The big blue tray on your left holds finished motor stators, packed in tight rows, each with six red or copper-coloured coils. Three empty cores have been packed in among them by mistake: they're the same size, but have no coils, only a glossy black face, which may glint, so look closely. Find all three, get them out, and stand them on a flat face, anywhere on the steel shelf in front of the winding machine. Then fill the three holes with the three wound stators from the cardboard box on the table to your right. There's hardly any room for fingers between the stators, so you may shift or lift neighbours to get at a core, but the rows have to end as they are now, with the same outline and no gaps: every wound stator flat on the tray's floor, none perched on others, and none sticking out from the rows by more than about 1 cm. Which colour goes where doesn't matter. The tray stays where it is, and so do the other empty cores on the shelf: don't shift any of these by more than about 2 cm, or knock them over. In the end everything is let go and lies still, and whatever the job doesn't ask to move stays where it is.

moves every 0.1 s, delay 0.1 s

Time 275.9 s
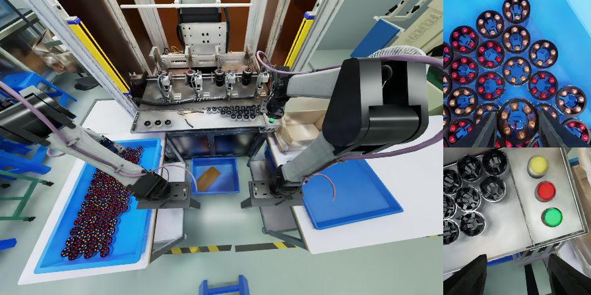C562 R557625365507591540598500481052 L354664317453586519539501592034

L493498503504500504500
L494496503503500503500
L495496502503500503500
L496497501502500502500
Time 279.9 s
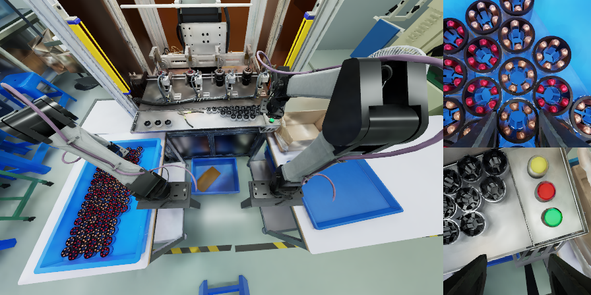C562 R557625365507591540598500481052 L352672317450584521539500592034

hold
hold
L500500500501500500514
hold
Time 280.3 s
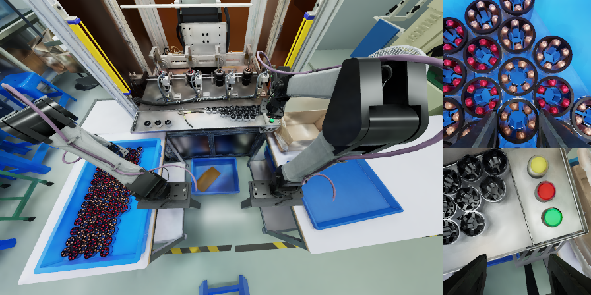C562 R557625365507591540598500481052 L352672317450584521539500592036

L500500500500499500496
L501501499500499499490
L501501499500499499493
hold
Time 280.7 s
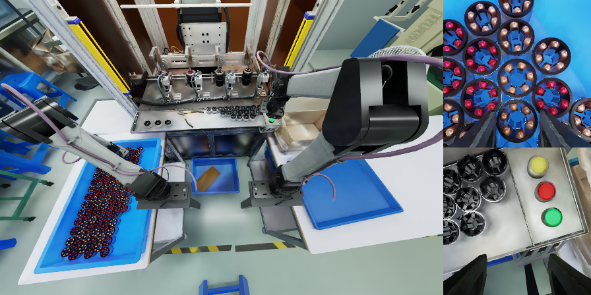C562 R557625365507591540598500481052 L352672317450584522540500592035

hold
hold
hold
hold
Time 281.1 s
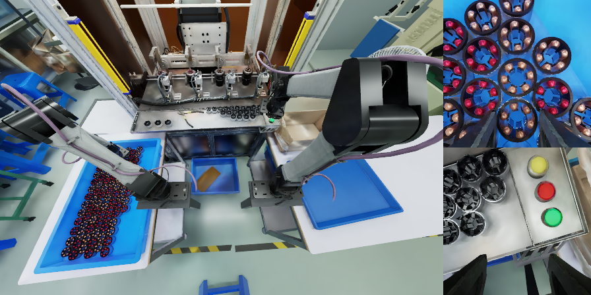C562 R557625365507591540598500481052 L352672317450584522539499592035

L500496499
L500492500
L499479500
L499467500
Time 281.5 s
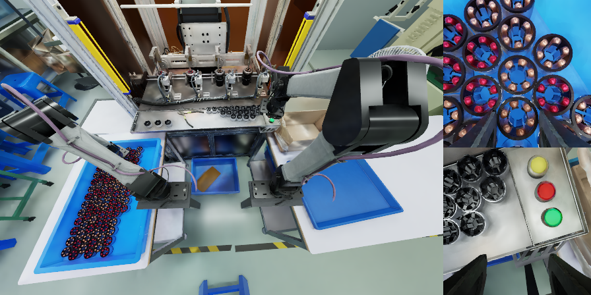C562 R557625365507591540598500481052 L353672317451585521539499592034

L503449494500496500540
L508438487500492500540
L520435474499487497535
L529438462498482494516
